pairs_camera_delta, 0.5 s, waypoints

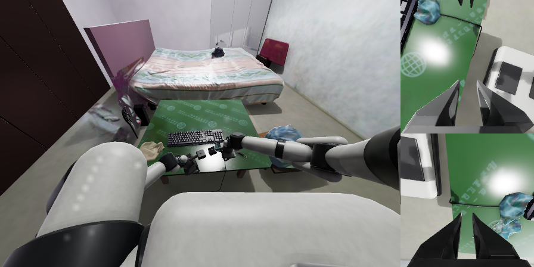R 154 153 733, 0 71 70, -12 -70 71, 21. L -19 200 687, 51 47 72, 34 66 -67, 34. Base. Camera 695, -1 -71 -71

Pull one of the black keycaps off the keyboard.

R: position x=+0 y=+0 z=+0 rotation rx=+0.0 ry=+0.1 rz=+0.1 grip=+1 | L: position x=+0 y=+0 z=+0 rotation rx=+0.0 ry=+0.0 rz=-0.1 grip=+1 | base forward=+23 left=+8 turn_left=-0.2
